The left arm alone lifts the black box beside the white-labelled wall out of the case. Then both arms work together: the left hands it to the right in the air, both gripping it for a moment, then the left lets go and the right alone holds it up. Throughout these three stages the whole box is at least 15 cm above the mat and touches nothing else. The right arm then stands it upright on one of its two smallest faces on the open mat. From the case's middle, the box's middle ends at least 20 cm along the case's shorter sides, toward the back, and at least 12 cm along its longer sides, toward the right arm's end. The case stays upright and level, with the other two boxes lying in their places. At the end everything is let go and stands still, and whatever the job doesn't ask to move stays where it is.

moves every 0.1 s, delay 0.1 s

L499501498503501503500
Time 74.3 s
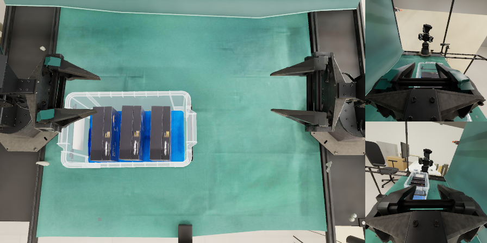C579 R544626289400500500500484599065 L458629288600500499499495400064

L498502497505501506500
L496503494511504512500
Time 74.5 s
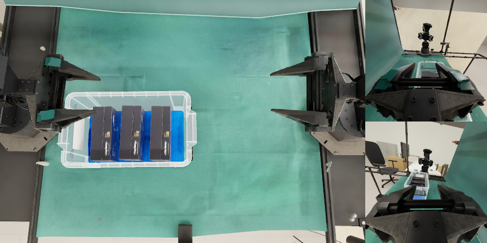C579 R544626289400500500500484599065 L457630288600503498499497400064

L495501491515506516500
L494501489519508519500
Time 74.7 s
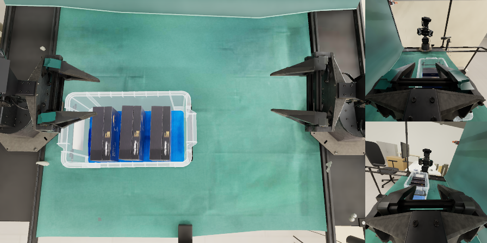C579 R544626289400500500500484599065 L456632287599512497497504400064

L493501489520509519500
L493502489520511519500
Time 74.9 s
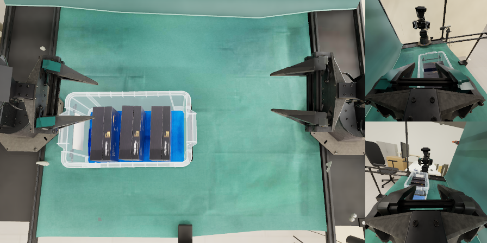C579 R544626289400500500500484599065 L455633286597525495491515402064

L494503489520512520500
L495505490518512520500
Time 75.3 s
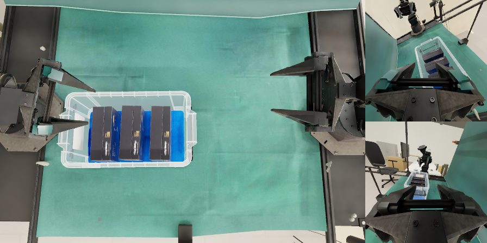C579 R544626289400500500500484599065 L453636283588547492474533409064

L496506491517515520500
L496506492516516520500
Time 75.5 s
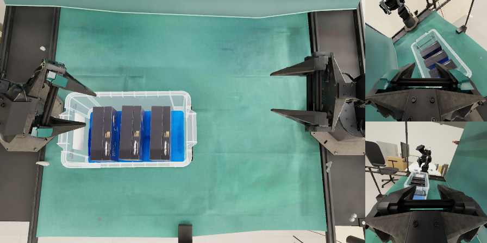C579 R544626289400500500500484599065 L451638282578562491459540418064

L496507492515517519500
L497508492514517519500
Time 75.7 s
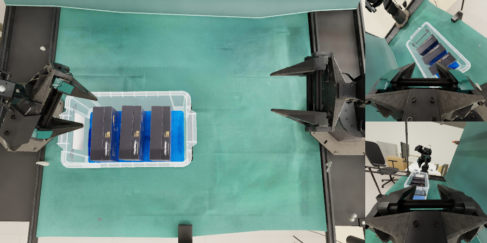C579 R544626289400500500500484599065 L450640281568572491445542428064

L497508492513517520500
L497508493513519520500
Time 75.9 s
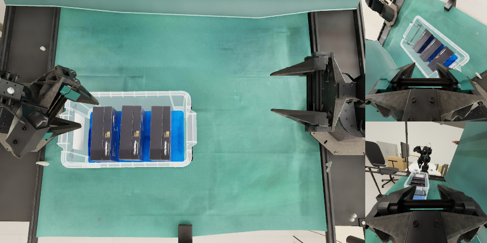C579 R544626289400500500500484599065 L449642280558581491433541438064

L498509494512519520500
L498509495510519520500
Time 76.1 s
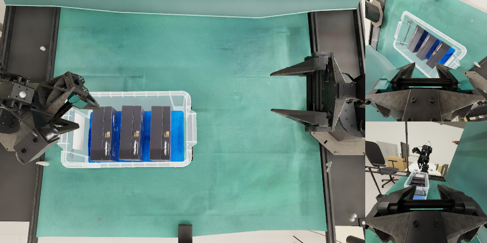C579 R544626289400500500500484599065 L449644279548587492424537447064

L498509494509520520500
L498509495508520520500
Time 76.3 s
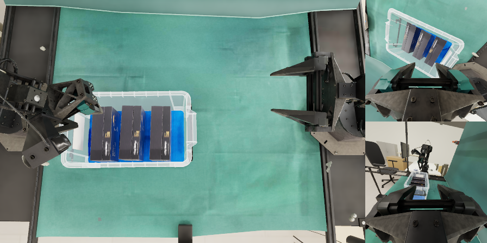C579 R544626289400500500500484599065 L448647279536593494414530460064

L498510495507520520500
L499510496506519520500
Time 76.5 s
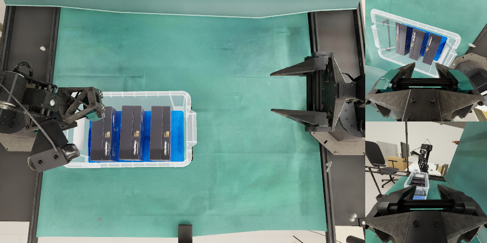C579 R544626289400500500500484599065 L448650278519598496405517476064

L499509496505519519500
L499506497503514514500
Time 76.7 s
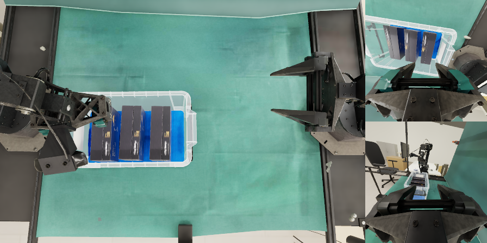C579 R544626289400500500500484599065 L447653278505600499401505488064

L500502497501510509500
L501498497500505504500
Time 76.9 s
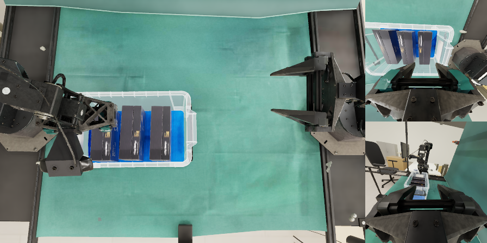C579 R544626289400500500500484599065 L447654278497600501400497495064

L500496498
L501494497
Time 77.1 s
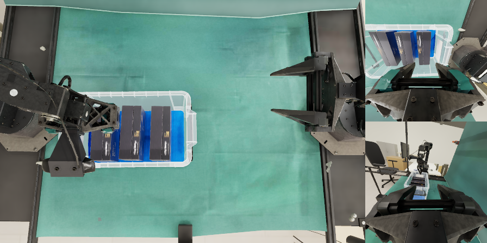C579 R544626289400500500500484599065 L447655278493600501400493498064

L501494497
L501495497
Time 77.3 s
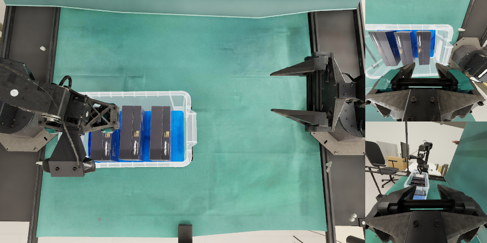C579 R544626289400500500500484599065 L447655278493600501400493498064

L501495497
L500495498
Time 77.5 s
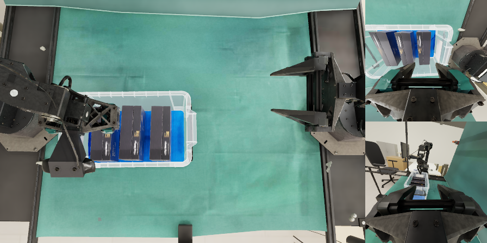C579 R544626289400500500500484599065 L447655278493600501400493499064

L500496499
L500498499
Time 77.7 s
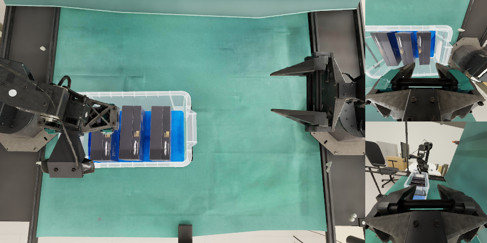C579 R544626289400500500500484599065 L447654277493600501400493499064

hold
hold
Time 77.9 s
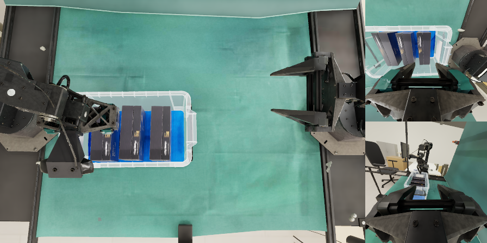C579 R544626289400500500500484599065 L447654277494600501400494499064

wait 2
L500506499
L500513497
L500524495
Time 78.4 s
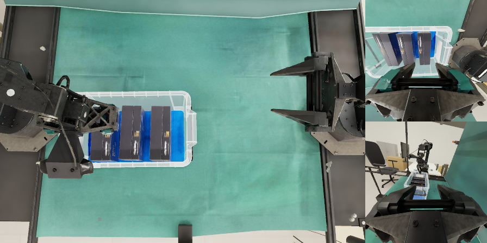C579 R544626289400500500500484599065 L448654277495600501400495500064

L498534494500499502500
L497536495
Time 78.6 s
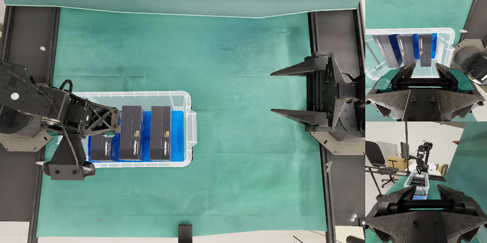C579 R544626289400500500500484599065 L448658276495600500400495500064

L497534497
L496529499
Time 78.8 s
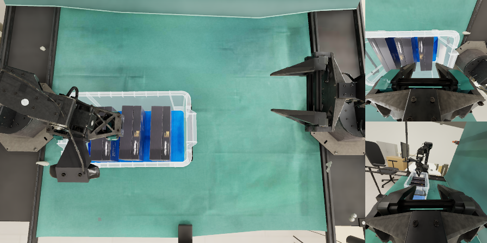C579 R544626289400500500500484599065 L449662275495600500400495500064

L496524500
L496522501
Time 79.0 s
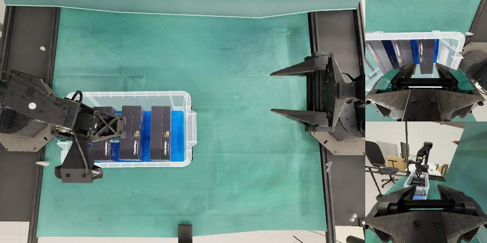C579 R544626289400500500500484599065 L449667274495600500400495500064

L495521501
L495521501
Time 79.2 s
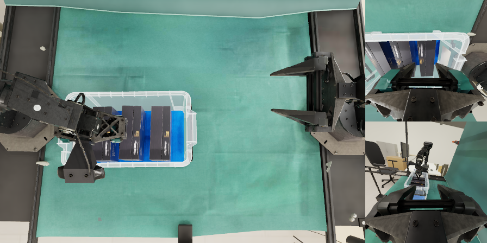C579 R544626289400500500500484599065 L449669274495600500400495500064

L495520501
L495518502
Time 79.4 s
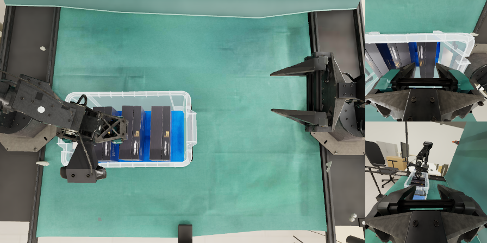C579 R544626289400500500500484599065 L449673274495600500400495500064

L494516502
L494512502501499502492
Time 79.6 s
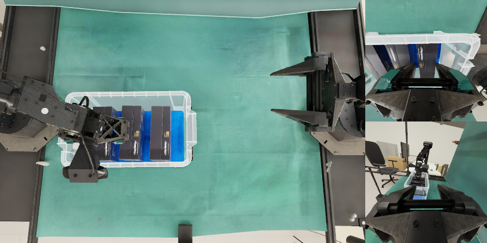C579 R544626289400500500500484599065 L449675274495600500400495500064

L495508501501499502492
L495506501
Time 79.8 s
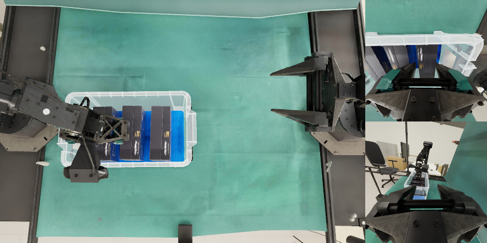C579 R544626289400500500500484599065 L449676274495600500400495500061

L495505502
L495505502
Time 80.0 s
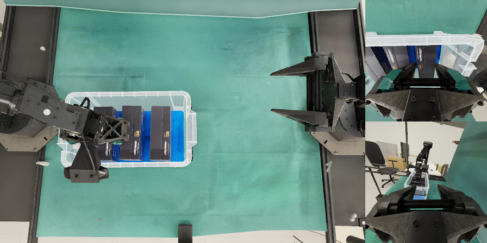C579 R544626289400500500500484599065 L449676274495600500400495499057

L495505502
L496504501500500501482
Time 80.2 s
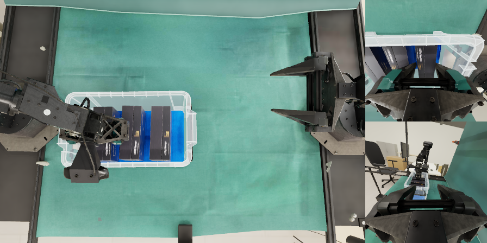C579 R544626289400500500500484599065 L448677274494600500400494499057

L497503501500500501482
L499501501500500501488
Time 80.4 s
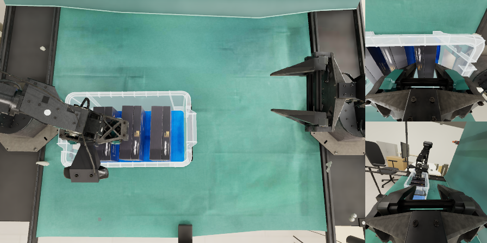C579 R544626289400500500500484599065 L448677274494600500400494499052

L499501501500500501488
L499501501500500501488
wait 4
L499491500
L499482500
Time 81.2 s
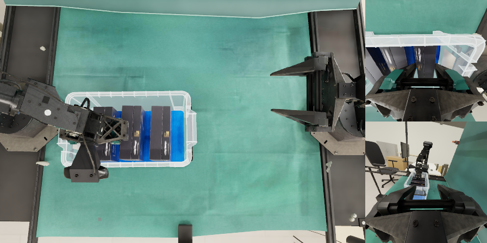C579 R544626289400500500500484599065 L448677274494600500400494499052

L501458500
L506436499500500497490
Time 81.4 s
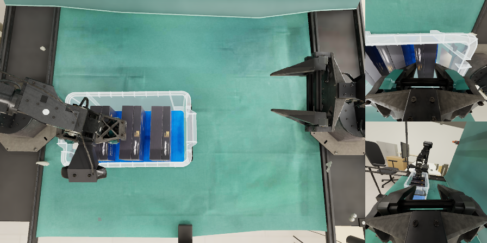C579 R544626289400500500500484599065 L446676275491600501400491499052

L506422499500500496490
L506417499499499496490
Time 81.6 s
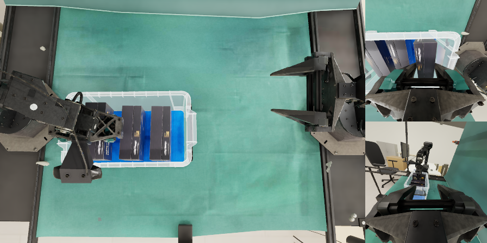C579 R544626289400500500500484599065 L446664275490600501400490499052

L508420500499491493490
L511424502499483490490
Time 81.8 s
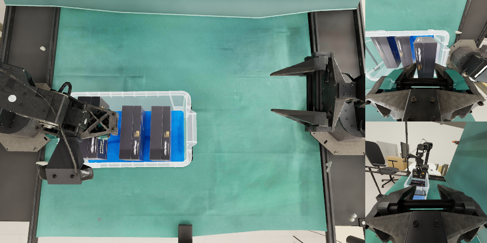C579 R544626289400500500500484599065 L447651274491600501400491498052

L518436505497475487490
L524447508497471485490
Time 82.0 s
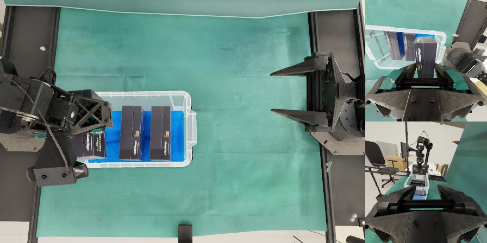C579 R544626289400500500500484599065 L448639275496600500401496487052

L529460511496469485490
L532467512495469484490
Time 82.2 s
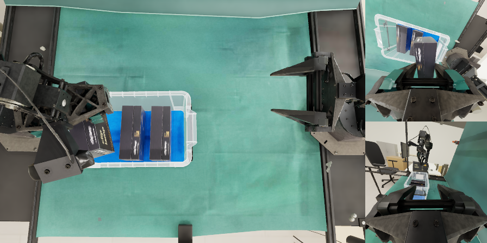C579 R544626289400500500500484599065 L452632276503600498405502469052

R497500500 L536476513494469484490
R494500500 L538480513493469484490
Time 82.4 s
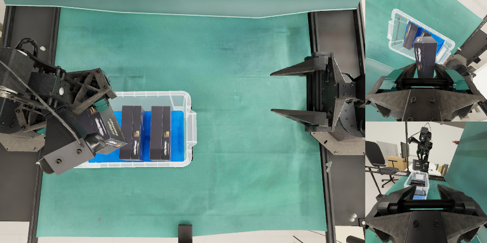C579 R544626289400500500500484599065 L455628277509600497411507455052

R486501500497500500500 L538485512492469485490
R480499500496500500500 L538486513491469484490
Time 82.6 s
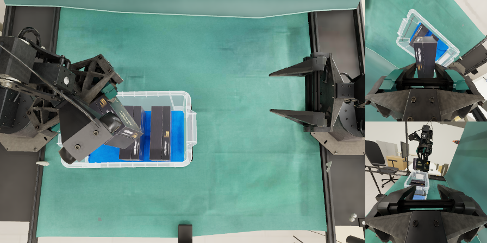C579 R543627289400501500500484599065 L462626280519598496425512435052

R471497501495500501500 L538488513490470484490
R465495501494501502500 L537488513489470484490
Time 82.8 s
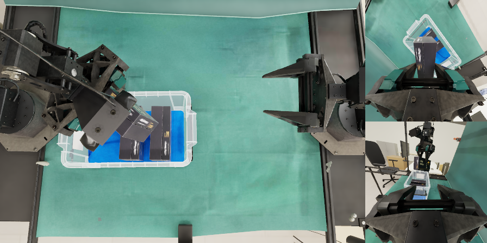C579 R540628289400502500500487599065 L468626282527596495440513421052

R462495501493501502500 L537489513488471484490
R461495500493500502500 L536489514487471483490
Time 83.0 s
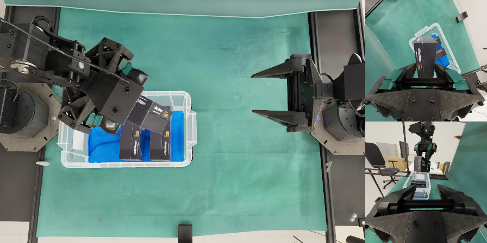C579 R534629289400503501500490600065 L474625284535593495456511411052

R466494500494500502500 L534490514486473484490
R471494500495500502500 L532491513486475485490
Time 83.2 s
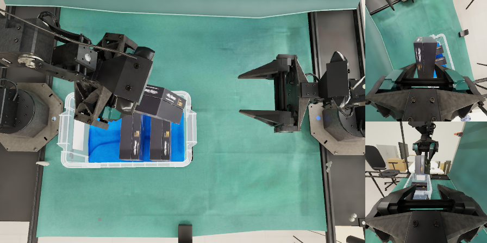C579 R529629289400503501501494600065 L478624285542591494469508405052

R479492501497500503500 L524492510490481488490
R486491501498500503500 L517492508493487491490
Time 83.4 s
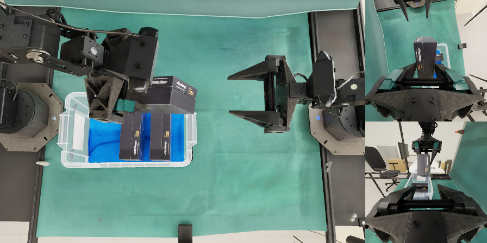C579 R523630289400504500500497600065 L484624288551586494487500401052

R493490501499501503500 L510492505496493494490
R496490501499501503500 L506492504498496496490
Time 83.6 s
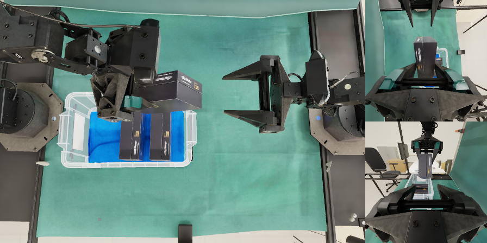C579 R521630289400504501500498600065 L486624288554584494494497400052

R498491500 L504492504500498496490
R498491499 L503492504500498497490
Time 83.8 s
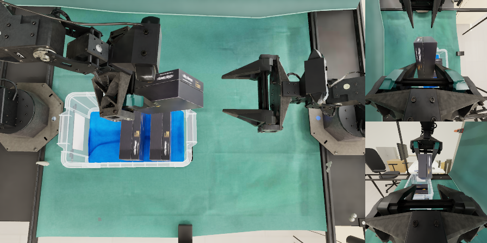C579 R520630289400504501501498600065 L487624288554584494495496400052

R498491499 L503492503500498497490
R498491499 L503492503500499497490
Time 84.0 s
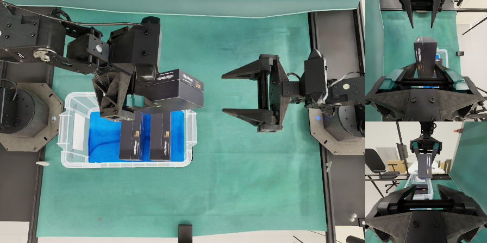C579 R520630290400503502502499600065 L487624288555584494495496400052

R499493498 L503492503500499496490
R500495499 L502493503
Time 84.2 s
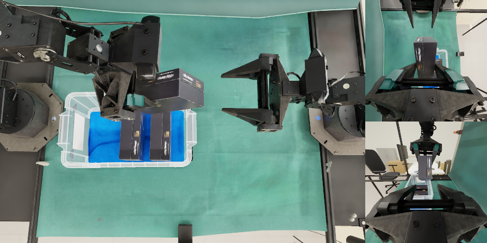C579 R520629290400502502502499600065 L487624288555583494496496400052

R500497499 L501494501
R500498499 L500495500
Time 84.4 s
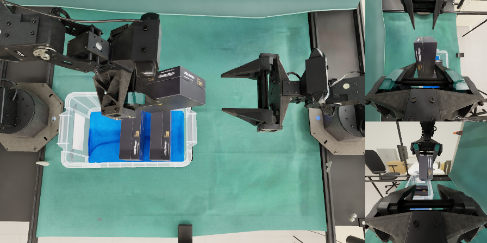C579 R520628290400502502502499600065 L488623289556582494496496400052

L500497500
L500497500
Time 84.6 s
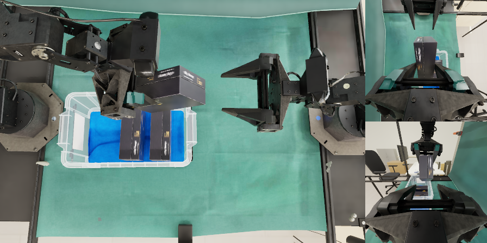C579 R520628290400501502502499600065 L488623289557582494496496400052

L500497500
L500498500
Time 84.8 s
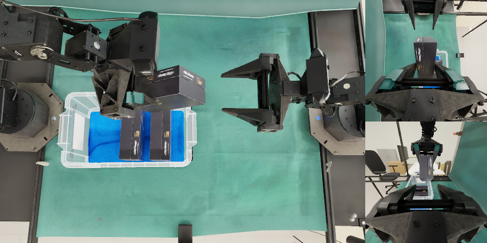C579 R520628289400501502502499600065 L487623289557582494496496400052

hold
hold
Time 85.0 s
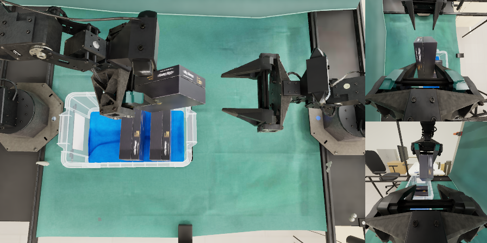C579 R520628289400501502502499600065 L487622289557582494496496400052

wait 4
R496498500
R492498500
R484498500499499499500
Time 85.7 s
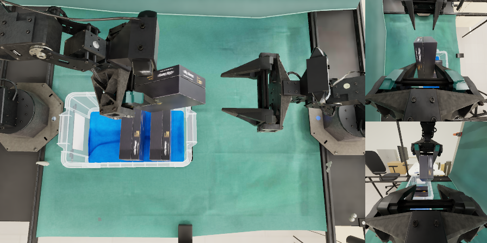C579 R519627289400501502502499600065 L487622289557582494496496400052

R479498499
R474499500499500497500
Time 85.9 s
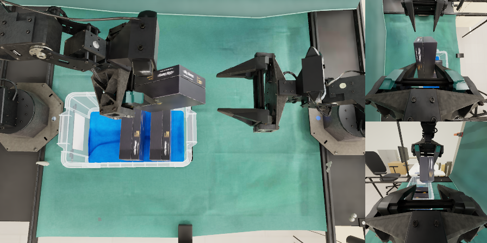C579 R516626289400500500500499600065 L487622289557582494496496400052

R472500501
R469502501
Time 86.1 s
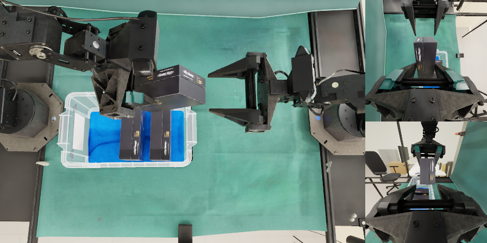C579 R513626289400501500500499600065 L487622289557582494496496400052

R468503502
R470502502
